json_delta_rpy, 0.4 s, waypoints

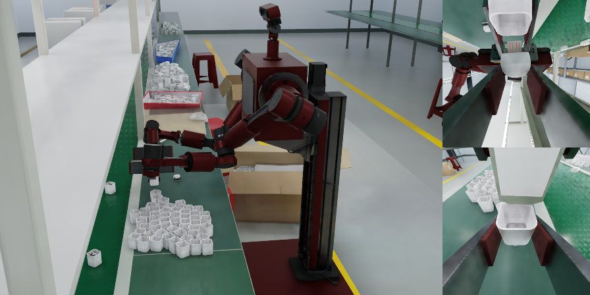R 496 7 88, 0 88 -47, 100 0 -1, 33. L 500 20 155, 0 -96 -26, 100 0 1, 27. Base. Camera 457 1818 868, -12 -93 -34, -99 13 0

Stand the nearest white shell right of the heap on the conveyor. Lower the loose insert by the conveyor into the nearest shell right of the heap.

{"right": {"position": {"x": 0.0, "y": -0.1, "z": 0.0}, "rotation": {"roll": 0.0, "pitch": -0.1, "yaw": -0.1}, "grip": 0.00}, "left": {"position": {"x": -1.4, "y": -3.3, "z": -5.9}, "rotation": {"roll": -0.3, "pitch": 0.5, "yaw": 0.0}, "grip": 0.00}}
